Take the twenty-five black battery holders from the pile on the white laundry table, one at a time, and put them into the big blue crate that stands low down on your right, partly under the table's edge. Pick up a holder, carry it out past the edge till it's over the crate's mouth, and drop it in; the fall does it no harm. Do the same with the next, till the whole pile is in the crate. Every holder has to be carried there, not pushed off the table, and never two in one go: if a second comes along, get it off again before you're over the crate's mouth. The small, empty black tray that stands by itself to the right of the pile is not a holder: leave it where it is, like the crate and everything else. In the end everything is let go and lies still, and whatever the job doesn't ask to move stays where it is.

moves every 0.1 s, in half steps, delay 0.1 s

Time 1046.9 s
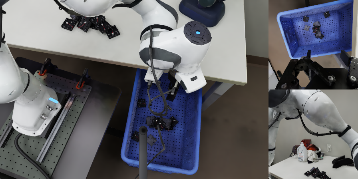C567 R539683327500600500535500594078e439555336

R497496500
R497496500
hold
hold
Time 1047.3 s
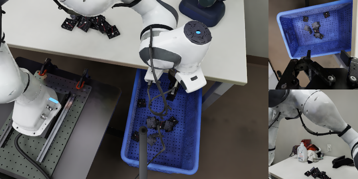C567 R539683327500600501535499594078e438555336

hold
R497502497
R497502497
R497502497
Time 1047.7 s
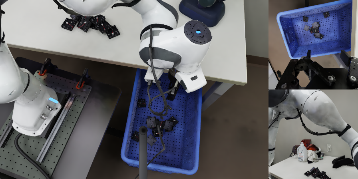C567 R539683327500600501535499594078e438555336

R496502499
hold
hold
hold
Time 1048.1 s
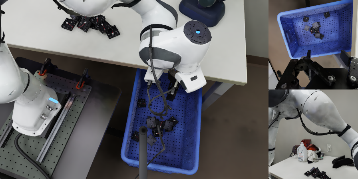C567 R539683327500600500535500594078e438555336

hold
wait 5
R500502513e499500504
R492504550497494500500e495500512
R478508606493486502500e487498523
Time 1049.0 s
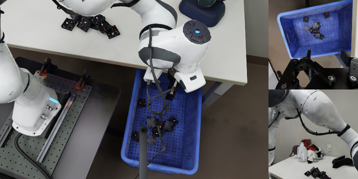C567 R538683328499600500535500594078e437555336

R457514672490476502500e476496535
R429516731489466501500e466492545
R394518773487458500500e455490551
R417512698491468498500e465492536
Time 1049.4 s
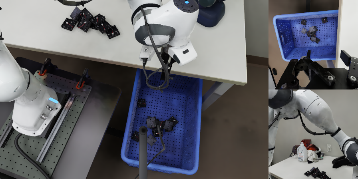C567 R530685358498600494520507598078e434554342

R391512705491464495500e459492534
R359508713489458491500e451490532
R308506746487450487500e435486535
R343504687493462489500e448490525
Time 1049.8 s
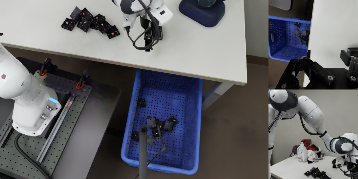C567 R510686393503599486498514599078e426553348

R315502684496458486500e443488523
R295500668497454482500e439488514
R254498670499446479500e430488512
R306498623501460486500e448490506
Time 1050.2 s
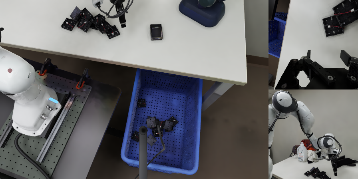C567 R483686419513598485479518596078e418551352

R296498604504460485500e446490502
R305494580506460484500e449490496
R293494573508456484500e448490494
R291494559509458486500e450492492
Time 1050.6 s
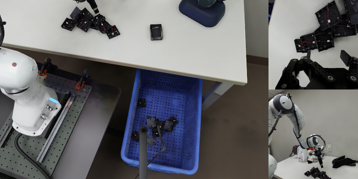C567 R450686437526596491459520589078e409550353

R325496540508466491500e459492490
R387498521505478494500e475496492
R447500508504488498500e491498495
R487502503
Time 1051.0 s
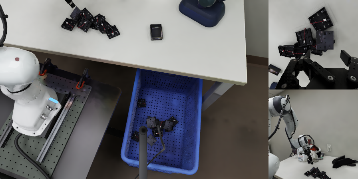C567 R422684444533594500445519581078e402549352

R504502501
R507502501
R504504501
hold
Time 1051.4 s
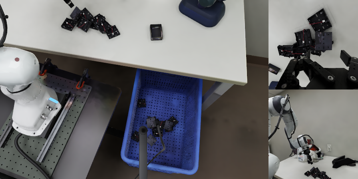C567 R422684444533594500445519581078e402549351

hold
hold
hold
hold
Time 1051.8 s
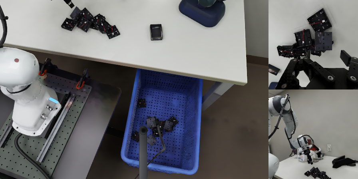C567 R422685444532595501445518581078e402549351

hold
hold
R504528501
R507550501502500501500
R509560502
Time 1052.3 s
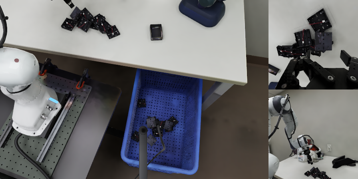C567 R422685444532595501444518581078e403549352

R513566503
R513560506501506498500
R512554507501508498500
R511544509501508498500
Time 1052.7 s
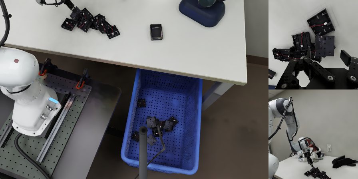C567 R424693443531595501442518580078e404551356

R511538512503506500500
R513532513504506498500
R511526515503506497500
R511526512503506497500
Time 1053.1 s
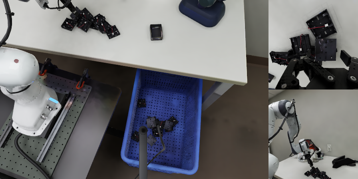C567 R425697443531595502442517580078e405552359

R510526513501506498500
R510526513501506498500
R510522513501506498500
R509518515503506497500
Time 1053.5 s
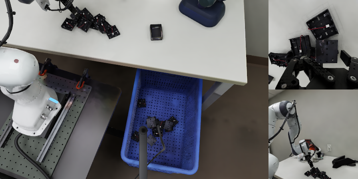C567 R425700442531595502442517580078e405553361

R507514516503506497500
R507512516503506497500
R506510515501506498500
R507510514501506498500
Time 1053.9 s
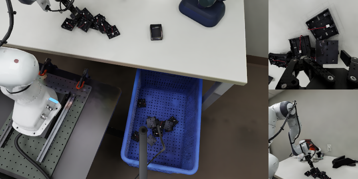C567 R425700443531595502442517580078e406553362

R505510512
R504508508
R501506506
hold
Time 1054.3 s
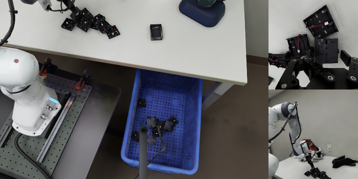C567 R426701444531595502444517581078e406554363

hold
R497496497
R498496496
R500496497
